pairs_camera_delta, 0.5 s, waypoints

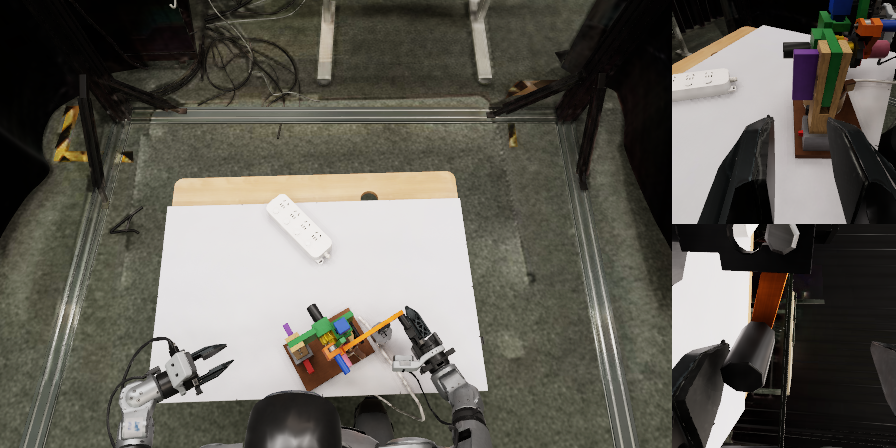R 159 205 1058, -48 -77 41, -5 -44 -90, 80. L -223 263 951, 84 -36 41, 50 80 -34, 29. Camera 1196, -1 -38 -92

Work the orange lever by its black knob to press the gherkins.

R: position x=+10 y=-19 z=-46 rotation rx=-1.9 ry=-0.1 rz=-1.1 | L: position x=+1 y=+1 z=+1 rotation rx=-0.1 ry=-0.2 rz=+0.0 grip=-1
